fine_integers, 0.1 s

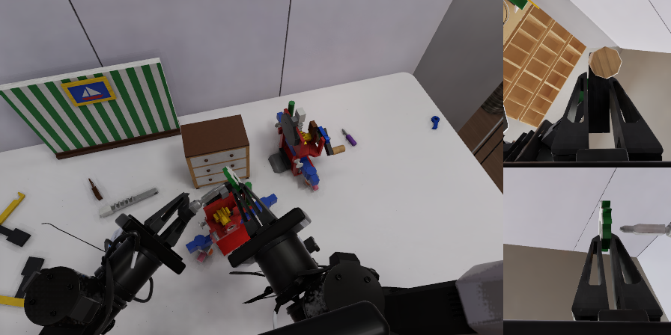R 254 -12 278, 96 27 6, -23 89 -40, 7. L 280 64 232, 62 -78 8, 51 47 72, 16. Camera 58 25 663, 51 -13 -85, -26 -97 0
25425,-1206,27774,-5100,14243,-1099,695,27975,6361,23241,11271,9822,-809,1555

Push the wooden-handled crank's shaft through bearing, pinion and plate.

25313,-1029,27779,-5089,14258,-1073,0,27992,6370,23245,11257,9814,-812,0
